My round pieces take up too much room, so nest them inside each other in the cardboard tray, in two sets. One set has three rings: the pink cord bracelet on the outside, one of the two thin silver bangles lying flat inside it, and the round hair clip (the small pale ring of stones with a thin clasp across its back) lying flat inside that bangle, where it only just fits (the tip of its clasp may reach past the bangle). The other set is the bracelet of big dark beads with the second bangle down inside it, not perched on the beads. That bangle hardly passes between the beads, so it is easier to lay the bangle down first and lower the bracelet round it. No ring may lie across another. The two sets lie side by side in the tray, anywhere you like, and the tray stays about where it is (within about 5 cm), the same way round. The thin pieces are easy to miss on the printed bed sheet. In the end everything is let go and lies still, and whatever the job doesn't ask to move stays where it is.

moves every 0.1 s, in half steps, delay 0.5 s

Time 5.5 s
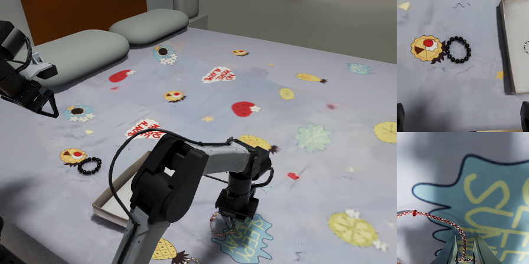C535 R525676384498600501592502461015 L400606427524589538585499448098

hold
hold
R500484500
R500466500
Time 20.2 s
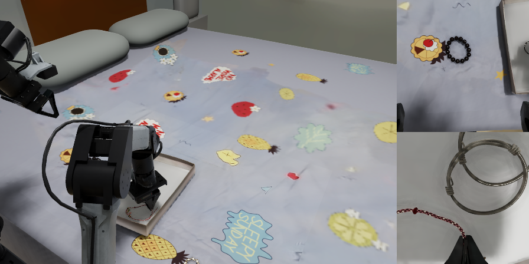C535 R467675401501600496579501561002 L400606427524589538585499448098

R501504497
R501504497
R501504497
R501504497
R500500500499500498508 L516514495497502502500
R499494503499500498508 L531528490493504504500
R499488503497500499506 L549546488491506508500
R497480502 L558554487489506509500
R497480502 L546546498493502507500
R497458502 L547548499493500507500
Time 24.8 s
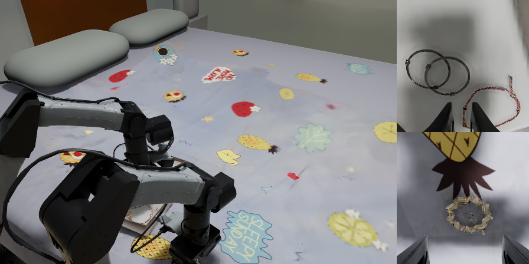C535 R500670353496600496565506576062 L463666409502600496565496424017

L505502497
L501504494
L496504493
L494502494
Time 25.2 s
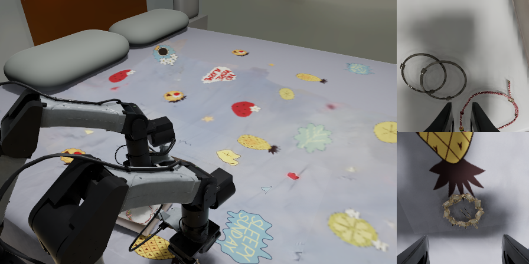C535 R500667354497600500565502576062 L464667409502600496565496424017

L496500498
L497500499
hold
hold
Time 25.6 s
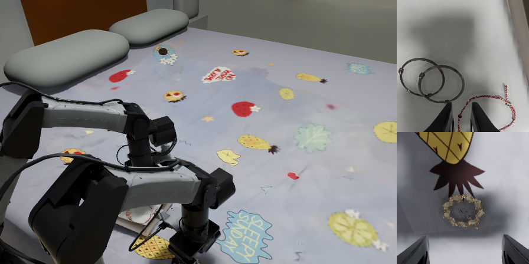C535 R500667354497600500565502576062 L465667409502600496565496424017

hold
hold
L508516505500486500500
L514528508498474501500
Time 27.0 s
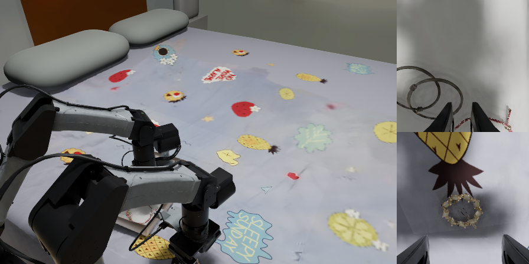C535 R500667354497600500565502576062 L467673410500600495576496435017

L497522499
L497516499
L497516499
L497514499
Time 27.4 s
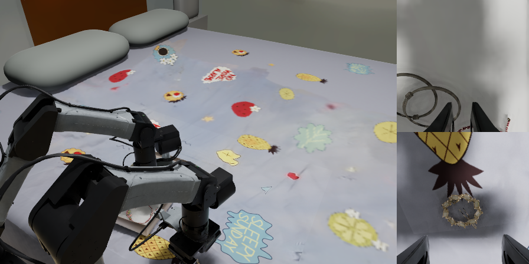C535 R500667354498600500565502576062 L468674410501600495577496437017

L497516499
L497514499
L496514498500500500494
L494514499500500500494
L496514498498500501492
L498514497497500499493
L498514497497500499495
L497512495
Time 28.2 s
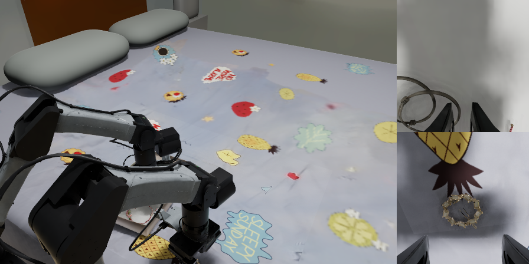C535 R500667354497600500565502576062 L467676410501600495578496437016

L499512494
L499512494
L498512497497500502504
L497512495
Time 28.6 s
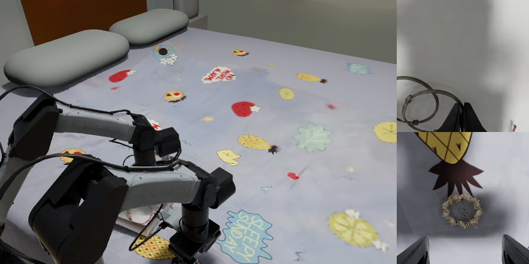C535 R500667354497600500565502576062 L467676410501600496578497437004

L499512494
L497512495
L497512495
L499512494
L497512495
L498512497
L499512494
L499512494
L499512494
L498512497
L497512495
L500488496497504502500
L500464496497506502500
L501446494497522499500
L500430493499538498500
L497426483502550499500
L490426473503556498500
L486432459505560497500
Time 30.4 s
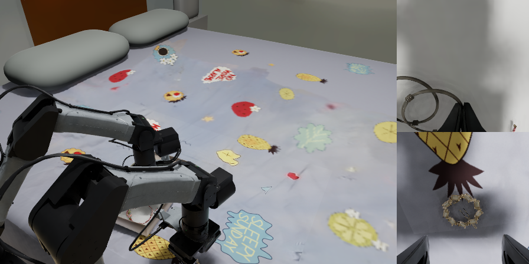C535 R500667354497600500565502576062 L467676410501600496578497437004

L487430452505560492500
L482434448506560491500
L482442448506560491500
L486452466505544492500
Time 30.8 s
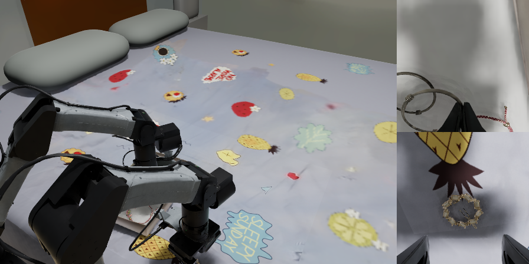C535 R500667354497600500565502576062 L467672408500600494568496426004

L493460474506540491500
L496464479505538490500
L493464478505536490500
L499460484507528489500
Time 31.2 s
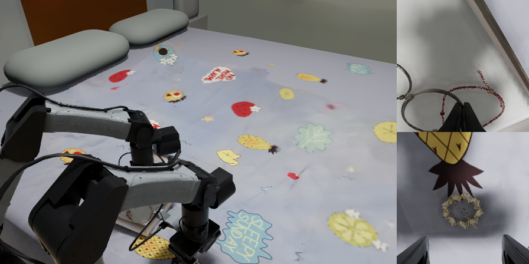C535 R500667354497600500565502576062 L465668399498600494544495411003

L504462491506524487500
L505468497506518487500
L504474500507518489500
L506474499507518489500
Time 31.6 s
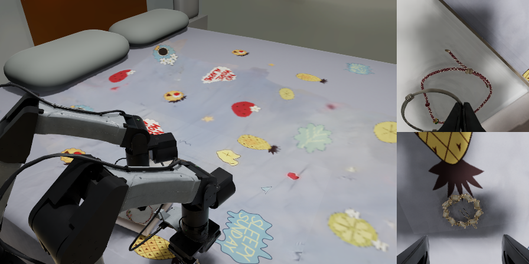C535 R500667354497600500565502576062 L462669393496600493526495404003

L508474497506518487500
L508472497506516487500
L508466502507512489500
L509460504507508489500
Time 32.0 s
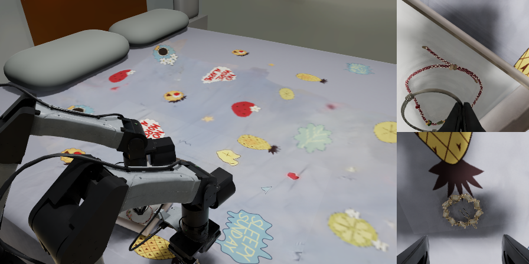C535 R500667354497600500565502576062 L461670391496600494517494402003

L510456505505506490500
L509456506505504490500
L509456506505504490500
L509456506505504490500
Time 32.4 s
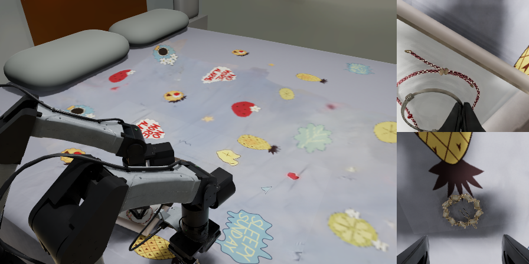C535 R500667354497600500565502576062 L461673389496600494510494401003

L506460506505504490500
L505472504503502493500
L502486503
hold
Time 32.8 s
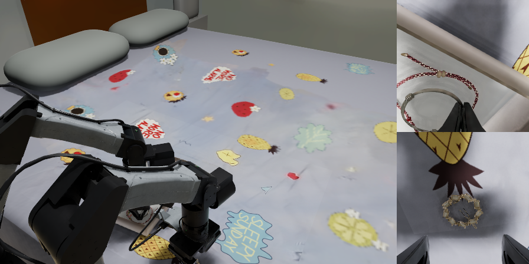C535 R500667354497600500565502576062 L461673389497600494509494401003

L498504501
L498504501
L499504503
L499504503
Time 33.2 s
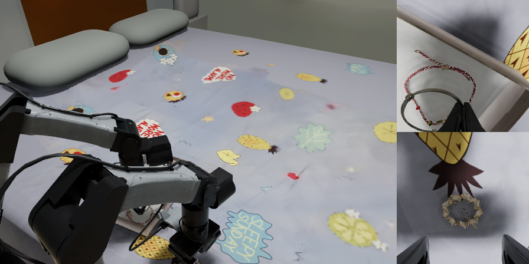C535 R500667354497600500565502576062 L462667390502600496507496400003

L501504502
L500506500
L500504500
L500506500
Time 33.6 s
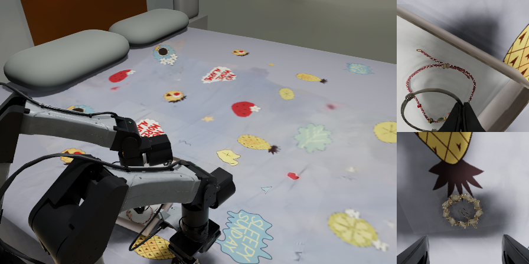C535 R500667354497600500565502576062 L462667390502600496507496400003

L500506500
R493516500504498500500 L499516498
R488528500511498498500 L497526499
R484538501513498499500 L497532499
R489526505515496498500 L494532499
R498518513514496496500 L493534497
R502518515514498496500 L494534499
R500522512511498498500 L493538497
R498520508509498499500 L493536497
R498520508507498500500 L493534497
R497522507506498501500 L494534499
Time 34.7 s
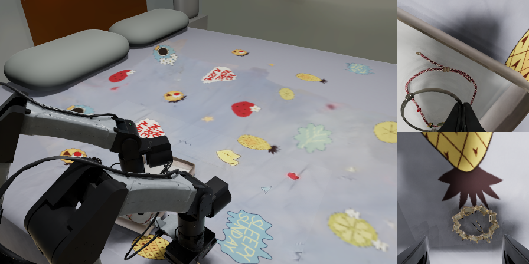C535 R498672353497600502565501576062 L462668390503600497507496400003

R496526505 L493534497
R495524503 L493530497
R494520501 L492526498
R494516501 L492520498
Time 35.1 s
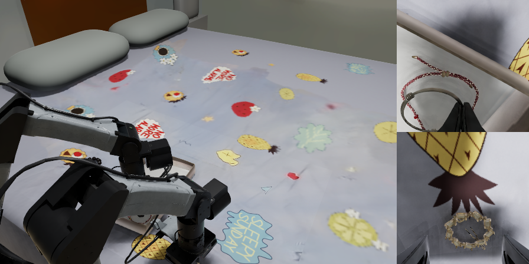C535 R498674354499600505565497576062 L462671390503600497507496400003

R494514501 L492520498
R493514500 L491520496
R493514500 L491520496
R493512500502498503494 L492518495
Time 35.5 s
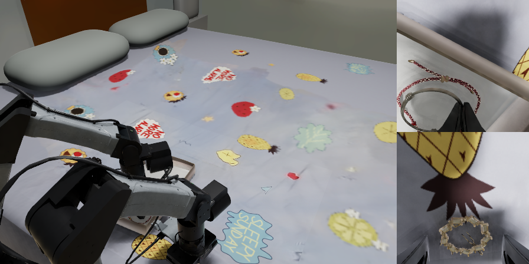C535 R499675355500600506565496576062 L462672390503600497507496400003

R494510499502500503494 L496510498
R496510500501500502488
R497508502501500502488
R497510502503500501488
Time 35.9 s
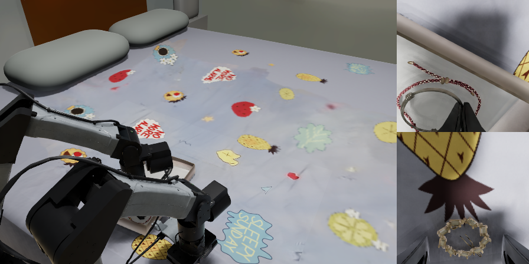C535 R499676355500600506564495576062 L462673390503600497507496400003

R498510501503500501488
R499510503503500501488
R498510501501500502488
R498510501501500502488
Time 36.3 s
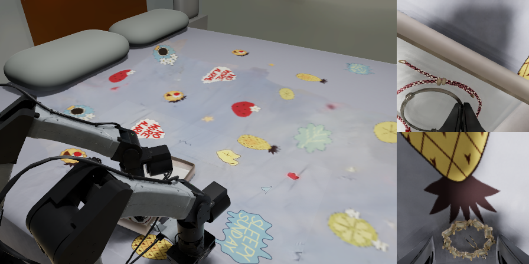C535 R498676354499600506564496577050 L461675389501600496507496400003

R498510501501500502494
R498510501501500502494
R497510502501500502494
R498508501501500502504
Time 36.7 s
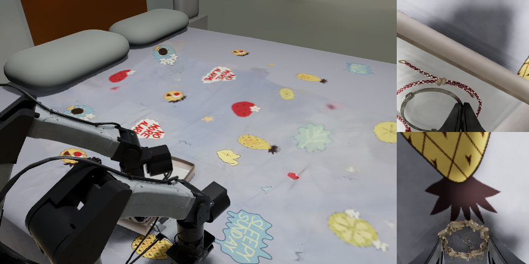C535 R498676354499600506564496577038 L461675389501600496507496400003

R498510501
R498510501
R498510501
R498510501
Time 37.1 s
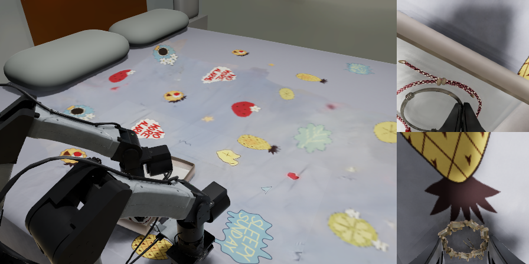C535 R498676355499600506564496577038 L461675389501600496507496400003

R498508501
R498508501
R498508501
R497510502
R497510502
R498508501
R498508501
R498510501 L500496500500500500514
R498510501 L503494501500500500508
R498508501 L504486502
R498508501 L505478504
R494484506501504502500 L503450505
R489458509501506502500 L503424508
R486432516501522502500 L488398526
R486406518500536500500 L471382544503502501500
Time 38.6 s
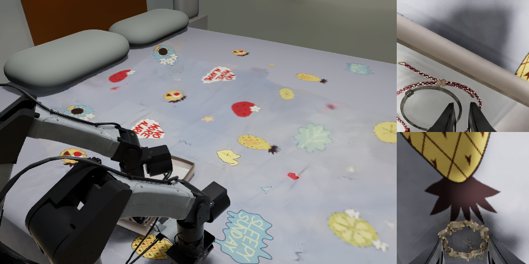C535 R498676355499600506564496577038 L461675389502600495507495400013

R486400518501544497500 L446400562
R483408511499546498500 L434420572
R479424501494546501500 L431444567504504502500
R476432503493546500500 L434460565504506502504
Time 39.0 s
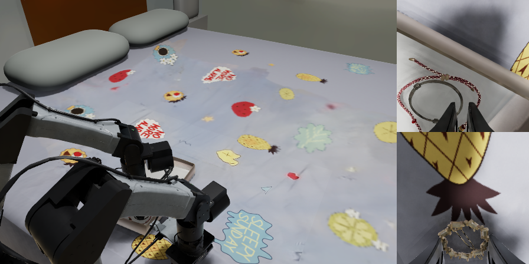C535 R497675355498600506564497576038 L462671390501600496506496400011

R476434510494546499500 L436468563504508502500
R473438514493544497500 L436470563503508501500
R472446520495546496500 L432472566503508501507
R470454523493546497500 L434472567503508501507
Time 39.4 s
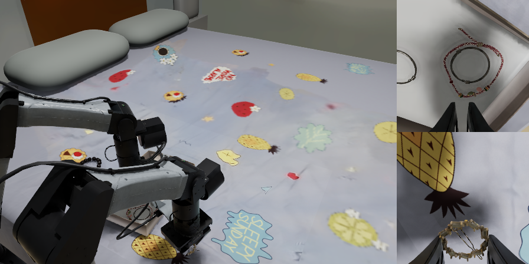C535 R495663360499600508576495565038 L457660400501600496508496400011

R469462526493546497500 L436472563503508501500
R470472531493546497500 L436474563504508500506
R471478532495548496500 L439474564504508500506
R472480534495548496500 L441476565504508500500
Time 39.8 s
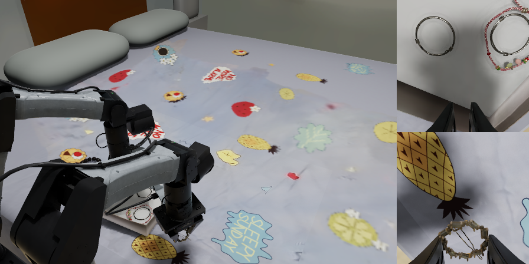C535 R491656364499600507586497551038 L448658411500600496507496400016

R473480536497548495500 L442480566504508500507
R473480540497548495500 L445486570506510501507
R472480539499546494500 L446494569504508502500
R473482540499546494500 L446506569502508503506
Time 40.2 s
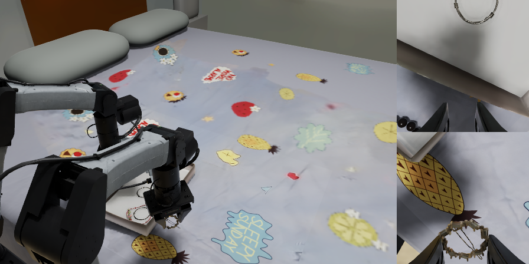C535 R484652369500600504593499536038 L438658422499600497507497400025

R473482540499546494500 L446514569501508502506
R473480540499546494500 L447516570501508502500
R473482543499546494500 L449514574504508500500
R472484541497548492500 L452514577504508500500
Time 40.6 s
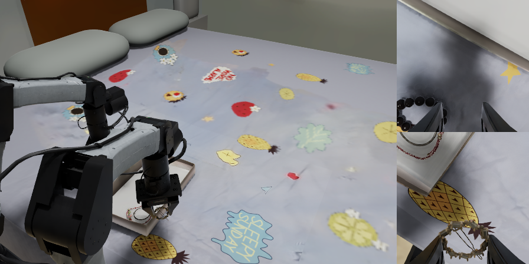C535 R477652376500600502598500518038 L428657433499600499505499400033

R473488540497546492500 L454512573504508500500
R472502541497550492500 L457512571504506500500
R470514542497554492500 L459512563504506500500
R481510530497544492500 L474504545
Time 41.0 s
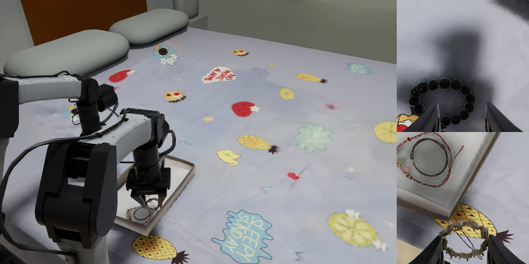C535 R471652383500600501600500501038 L419661443498600498504498400039

R489516528500542493500 L486498527
R497518525503540493500 L498492515
R498522527505538492500 L502490511
R498520523505530492500 L502490511
